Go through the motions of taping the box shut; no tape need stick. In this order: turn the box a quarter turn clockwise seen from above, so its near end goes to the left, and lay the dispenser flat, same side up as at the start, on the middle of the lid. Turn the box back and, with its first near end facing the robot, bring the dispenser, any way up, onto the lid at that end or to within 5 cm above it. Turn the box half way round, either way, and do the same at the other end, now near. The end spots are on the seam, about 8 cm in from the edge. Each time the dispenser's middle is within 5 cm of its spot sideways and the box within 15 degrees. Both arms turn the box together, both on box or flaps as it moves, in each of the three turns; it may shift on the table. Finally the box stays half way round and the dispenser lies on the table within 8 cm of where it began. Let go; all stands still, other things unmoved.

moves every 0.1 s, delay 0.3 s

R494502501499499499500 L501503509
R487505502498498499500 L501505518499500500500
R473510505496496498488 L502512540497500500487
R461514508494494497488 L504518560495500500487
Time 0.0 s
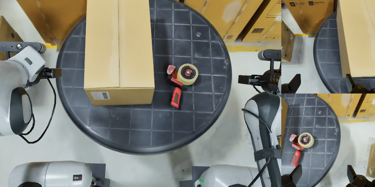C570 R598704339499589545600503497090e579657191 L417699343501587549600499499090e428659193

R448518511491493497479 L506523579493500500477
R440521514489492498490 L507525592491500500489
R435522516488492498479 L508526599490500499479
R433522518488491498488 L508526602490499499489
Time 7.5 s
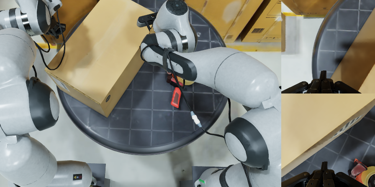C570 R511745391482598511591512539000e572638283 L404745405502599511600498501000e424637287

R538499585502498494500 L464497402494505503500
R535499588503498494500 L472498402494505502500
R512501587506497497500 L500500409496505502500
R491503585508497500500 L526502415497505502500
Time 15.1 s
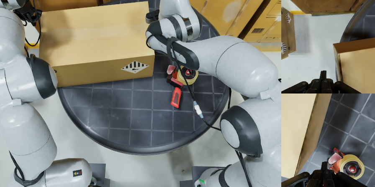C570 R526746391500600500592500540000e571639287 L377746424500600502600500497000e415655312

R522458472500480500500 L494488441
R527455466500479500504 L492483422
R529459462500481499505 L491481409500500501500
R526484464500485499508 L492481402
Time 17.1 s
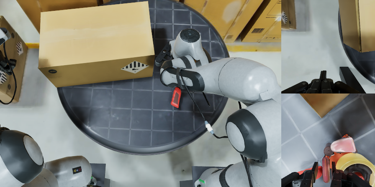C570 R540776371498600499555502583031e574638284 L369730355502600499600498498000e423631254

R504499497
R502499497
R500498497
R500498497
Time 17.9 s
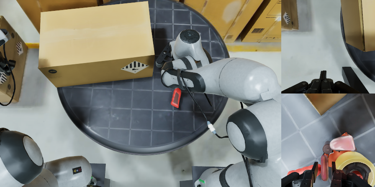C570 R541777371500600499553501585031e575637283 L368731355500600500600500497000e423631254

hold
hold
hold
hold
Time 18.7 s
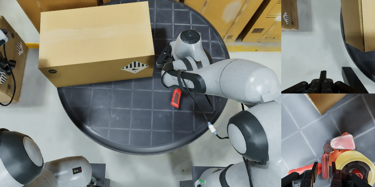C570 R542776370500600500553500585031e575637282 L368731355500600500600500498000e423631254

R498535503
R498537504
R498533505
R498527505
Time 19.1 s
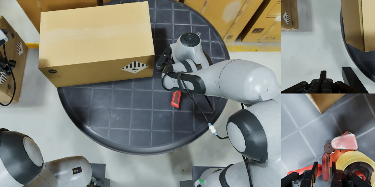C570 R542779369500600500554500584031e574638284 L368731355500600500600500498000e423631254

R499519506
R500512507
R500508507500501499469
R500507507500501499469
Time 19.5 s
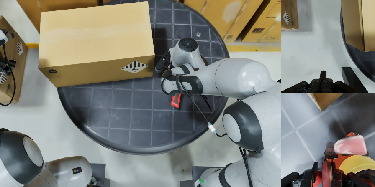C570 R541787369499600500554500584031e574640289 L368731355500600500600500498000e423631254

R500507507500500499470
R498507505499500499484
R498505505499500499484
R498503504499500499484
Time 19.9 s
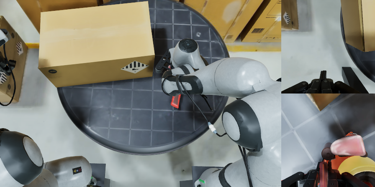C570 R542788369499600501554500584016e574641290 L368731355500600500600500498000e423631254

R498493505
R498482504
R498472504
R498462505
R498464504
R498469501
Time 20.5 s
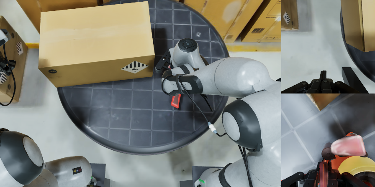C570 R542787369500600500554500584016e574641290 L368731355500600500600500498000e423631254

R498476499
R497482497
R497485497
R497486497
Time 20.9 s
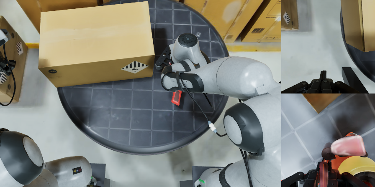C570 R542782371501600500554500584016e574639287 L368731355500600500600500498000e423631254

R497486497
R497488498
R498493499
R500498499
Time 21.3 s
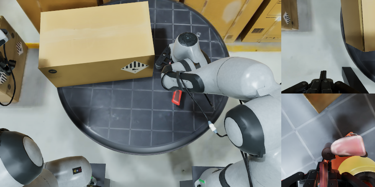C570 R542781371501600500554500584016e574639286 L368731355500600500600500498000e423631254

R501502499
R501504499
R502504500
R501503501
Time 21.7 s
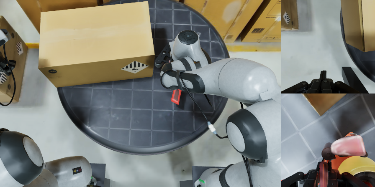C570 R541777371500600500555500584016e574638284 L368731355500600500600500498000e423631254

R501502502
R501502502
R501502502
R501502502
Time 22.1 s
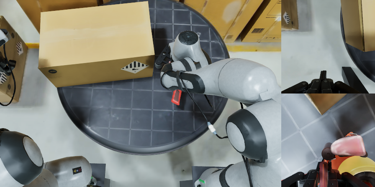C570 R541777370501600499554500584016e574638284 L368731355500600500600500498000e423631254

R500502502
R500502502
R499502502
R499502502
R499492502501503501490
R499483502501506500490
R500458502500514500490
R500434501500522500490
R501411499500528499490
R502397496501531498490
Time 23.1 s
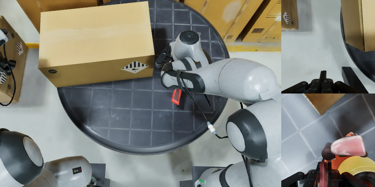C570 R541777371499600500556501583016e575637282 L368731355500600500600500498000e423631254

R502393494501532498490
R502395492500533499490
R496404495500536499490
R490413499499538499490
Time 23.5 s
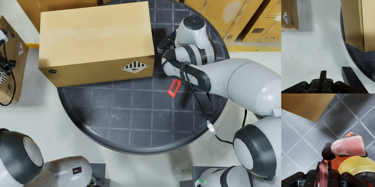C570 R541759372499600500572501569016e576634274 L368731355500600500600500498000e423631254

R473436508499543500490
R456456516499547500490
R441478523499550501490
R432493528498551502490
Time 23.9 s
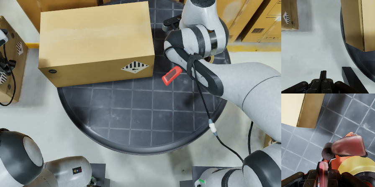C570 R539727372499600502593501536016e578631261 L368731355500600500600500498000e423631254

R428502533497551502490
R427504537497551502490
R428503540498551501490
R430501541499551500490
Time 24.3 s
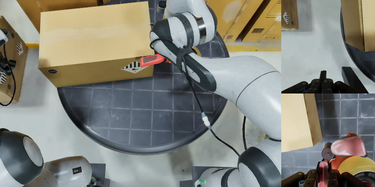C570 R523718377496600504599504487016e575632266 L368731355500600500600500498000e423631254

R430500541499552500490
R430499540499552501490
R431498539498552501490
R432498539498552501490
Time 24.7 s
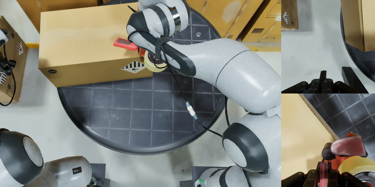C570 R501720386493600504579508440016e569638281 L368731355500600500600500498000e423631254

R435499539498550501490
R437500538498548501490
R450507533498538499490
R463513528498530497490
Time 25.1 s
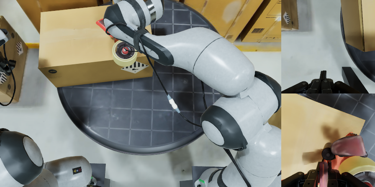C570 R482720394491599506544509411016e560646293 L368731355500600500600500498000e423631254

R480520521498519495490
R493524516498512494490
R500520512499508494490
R504515509499507494490
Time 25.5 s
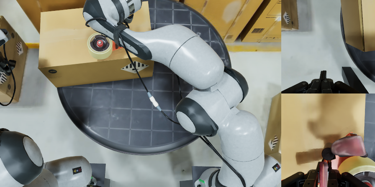C570 R465721401490599506507506400016e547661304 L368731355500600500600500498000e423631254

R504509506500506494490
R504506504500505495490
R504504503501505495516
R504504503501505495516
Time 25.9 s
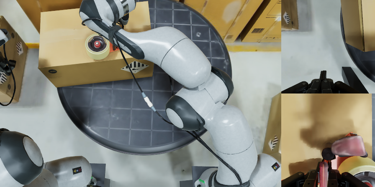C570 R462730405493600502501502400016e542672310 L368731355500600500600500498000e423631254

R504503503501505495516
R504504503501505495507
R505508503501505495500
R505511503501505495500e494510502
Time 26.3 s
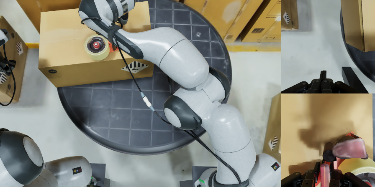C570 R462730405494600501501501400025e541675311 L368731355500600500600500498000e423631254

R504511503501504496500
R502507502501503497500
R502502501
R501498500
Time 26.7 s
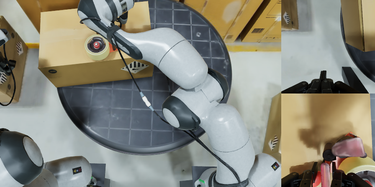C570 R463730405496600502498502400032e540677311 L368731355500600500600500498000e423631254

R502497500
R502497500
R501499499
hold
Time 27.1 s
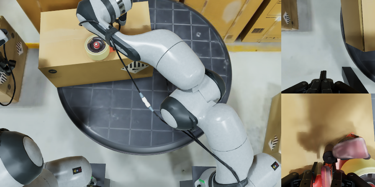C570 R463731406498600503496503400032e539678311 L368731355500600500600500498000e423631254

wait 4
R501491499501499501500
R501483499502499502500
R501465499505499505500
R500450499507499507500
R504447496508496507500
R508449492507492506500
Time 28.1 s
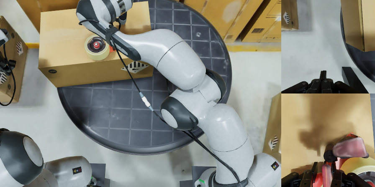C570 R463729406497600504496504400032e539677310 L368731355500600500600500498000e423631254

R515469485505481502500 L502500508
R521487480503472499500 L504500516501500500500
R526502476502463496492 L510501537502500500500
R530509473501457494492 L515502556503499500500
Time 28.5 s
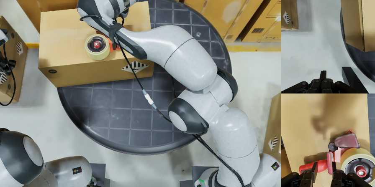C570 R463713406492599512499512401032e544666306 L368731355500600500600500498000e423631254

R532510470501454494489 L519504575504499500500
R533508469501453494500 L521506587505499499500
R533507468501452495493 L521507592505498499500
R533507467501452495495 L520507594505498499500
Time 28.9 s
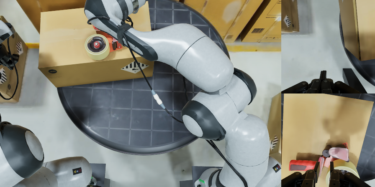C570 R470711400493599510535512407024e551655300 L371730364498600500600502497000e422631259

R533509467500452496492 L519505594505498499500
R532511467500452497495 L518504593506498499500
R531515468499452498492 L518502593506498498500
R530519468499453499500 L518502592506498498500
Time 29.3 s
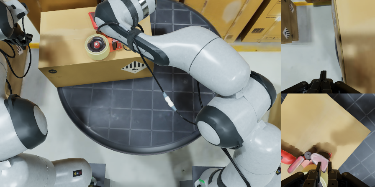C570 R479713393496600507571508430017e558648295 L378731385497600503600503496000e421633274

R530524467498453500492 L518501592505498498500
R529528467497453500500 L519501591504498498500
R528532468497455500493 L519501588504498498500
R526534470497457501500 L518501586504499498500
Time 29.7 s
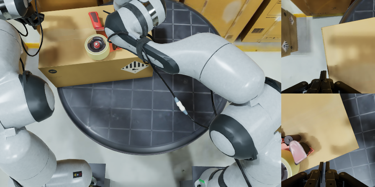C570 R490718384500600504598501478008e564641287 L386733414496600508600504497000e420642295

R519529475498466502500 L514501570504499498500
R513523480499474503500 L510500555504499498500
R505512487500485504500 L505498535503499498500
R500503491500491505500 L502495520502499497500
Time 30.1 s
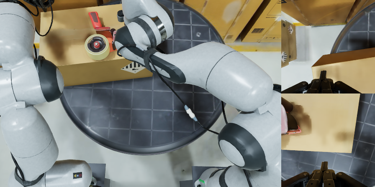C570 R499729375503600500597497524001e568638281 L393733437496599511600505497000e420654312

R497498495500496505499 L501493511502498497500
R495496497500497505499 L501492507502498497500
R495496498500498505499 L501494504502498497500
R494497497500498505499 L501495503502499497500
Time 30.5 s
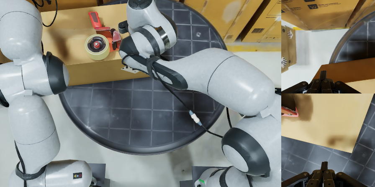C570 R502734372504600500592496538001e569636278 L395735447495599512600505497000e420664320

R497497498500499504499 L500497502
R499498498 L499499501
hold
hold
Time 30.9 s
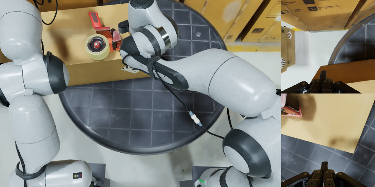C570 R501733371502600500592499540001e569636277 L396733448497599513600504498000e420665321

hold
hold
hold
hold
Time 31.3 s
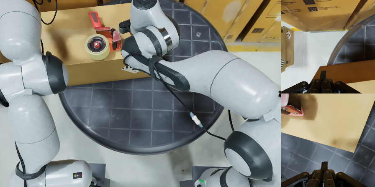C570 R501733371500600500591500540001e570635276 L395733448498599514600502499000e419665321

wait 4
R498509502 L500508500
R498517503 L499515499
R497529506 L498531496499500500500
R496538509 L497543493
R496539513 L499541487496500499500
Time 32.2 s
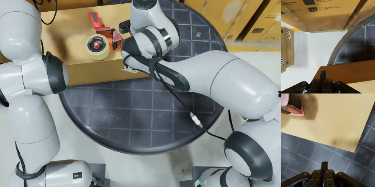C570 R501733371500600500591500540001e570636276 L395734448498599514600503498000e419665321

R496537516 L501534482494500499500
R498527519 L503518482495500499500
R500517520 L503506484496500499500
R500509520502499497499 L503499485496500499500
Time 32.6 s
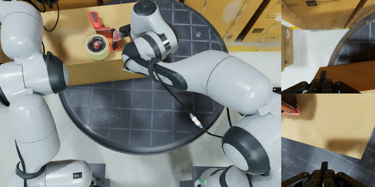C570 R500742372498600499591502540001e569637279 L394745447498599511600503498000e419666322

R500503520502499497499 L503497484496500499500
R501502518502499497499 L502496481495500499500
R504503516501499497499 L502495479495501499500
R509504515501499497499 L501495471495501499500
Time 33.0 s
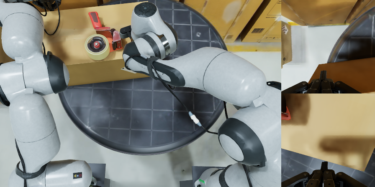C570 R500747374498600498592503540001e568638283 L394749444498600508600502498000e419666322

R514504516501499497499 L500494464495500498500
R520504519501499497499 L500494450494500498500
R524504521501499497499 L500496437494500498500
R529504525501498497499 L502497421495501498500
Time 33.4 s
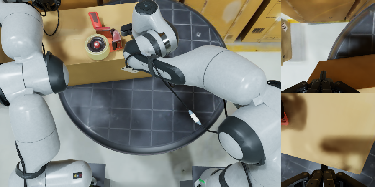C570 R501746376497600499592503540001e568639284 L394749442498600506600502498000e419666322

R532504529501498497499 L504498409496501498500
R534503533501499497499 L510498395496501499500
R534503536 L515498386496501499500
R529503540 L521499381497501500500
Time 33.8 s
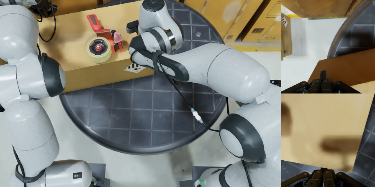C570 R506747380498600499592503540001e569639285 L392748433499600503600501499000e419659316

R525503542 L525499381497502501500
R519504545500498497499 L531499381497503501500
R515505548500498497499 L536500383498503501500
R509506549500498497499 L542500388498502502500
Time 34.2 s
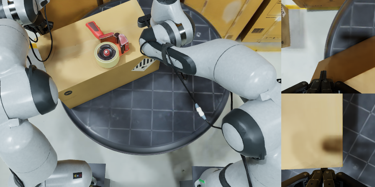C570 R518746388498600500592502539001e572639287 L391747407501600502600499500000e421642296

R505506550500499497499 L546500391499502502500
R500506550500499497499 L552500395499501503500
R495506550501499497499 L556500398499501503500
R490506549501498498499 L561501402498501504500
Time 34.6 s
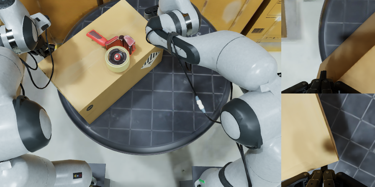C570 R524746398497600501592502539001e573643293 L398747378503600500600497499000e423633271

R485506548501498498499 L564501404496500504500
R480506546502498498499 L568501409493500505500
R477506544503499498499 L570500414491500505500
R472507542506499499499 L572500422490500506500
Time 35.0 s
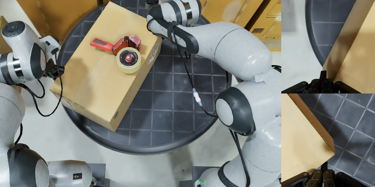C570 R524746410497600502592502539001e572649301 L412747354504600499600496498000e426631246

R470507539508499500499 L574500428491499507500
R473506532508500500499 L559501445494498507500
R477506525507500500499 L543501459497498507500
R493504516503501498499 L510500475499498504500
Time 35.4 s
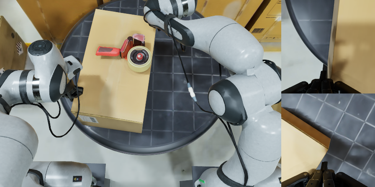C570 R520746421495600505591503541001e570655309 L432746331501599489600498496000e428635227

R507503510500501496499 L485499486499497502500
R519501507498501495499 L469498493499497501500
R528501504496501494499 L459497496499497500500
R524502503497501495499 L463497495
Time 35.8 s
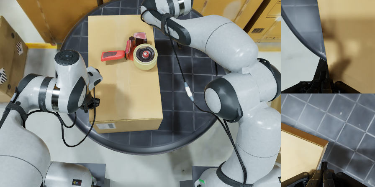C570 R516746426493599510591503542001e569658311 L444746321498599485600502495000e427638220

R516502503498500496499 L471497494499500504500
R508503502499500496499 L481498493499501505500
R504503500499499496499 L485498492499502506500
R503503500499499496499 L486498493500502506500
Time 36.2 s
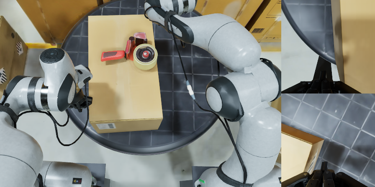C570 R521745427494599509592502540001e570658311 L438746322503599485600497499000e427638220

R503503500499499496499 L486498493500502506500
R502503501499499496499 L489497494500501505500
R501502502 L492497495500500504500
R500503504 L495498497
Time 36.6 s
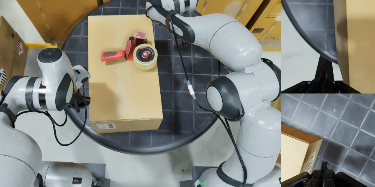C570 R522746427494600508592502540001e570658311 L437746321502599484600498498000e427638220

R501503504 L498499498
R501503503
R501501502
hold
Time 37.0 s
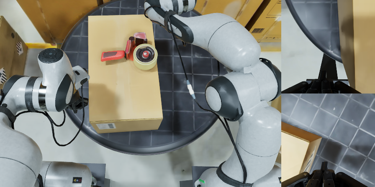C570 R523746426497600507591500541001e570659312 L434746320498599483600501497000e428639218

hold
R500499499
hold
hold
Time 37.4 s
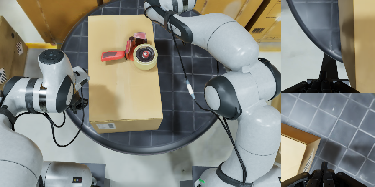C570 R523747428498600507591499541001e569660313 L434746320497599484600502497000e428639217

hold
hold
hold
hold
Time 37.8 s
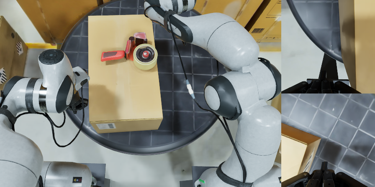C570 R523746428498600507591499541001e569660313 L434746320497599484600502498000e428639217

R500490498 L495493504501500499500
R500480498 L490486507
R497456495500502500499 L478470513503500498500
R494435491500503500499 L468456517504500497500
R482423476499508501514 L468455515504501496500
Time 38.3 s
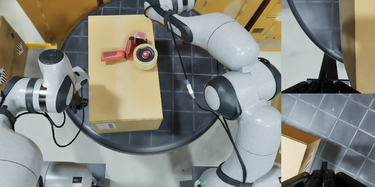C570 R523746428498600507591499541001e569660313 L434746320497599484600502498000e428640217

R471421463498513501506 L472460511503502496500
R457439446497518502513 L483475505501503497500
R447458435496522502500 L491487501500503498500
R442480427496525503516 L496494499499503498500
